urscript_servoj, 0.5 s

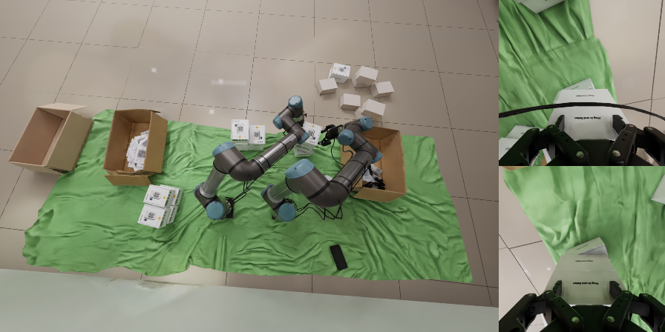R joints 41 -75 91 -93 -69 -122, 523 -480 218, 13 38 -91, -95 32 0, 88. L joints 42 -50 60 -112 -111 59, 569 -345 216, -13 -38 -91, 95 -32 0, 88. Camera 73 9 1205, 23 1 -97, 2 -100 -1
servoj([0.7231, -1.3072, 1.5795, -1.6288, -1.2124, -2.1274]) # right
rq_move(0) # right
servoj([0.7327, -0.8811, 1.0462, -1.9495, -1.9304, 1.0223]) # left
rq_move(0) # left

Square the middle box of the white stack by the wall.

servoj([0.7027, -1.2372, 1.6772, -1.7857, -1.2199, -2.1598]) # right
servoj([0.7500, -0.8529, 1.1853, -2.1090, -1.9386, 1.0305]) # left
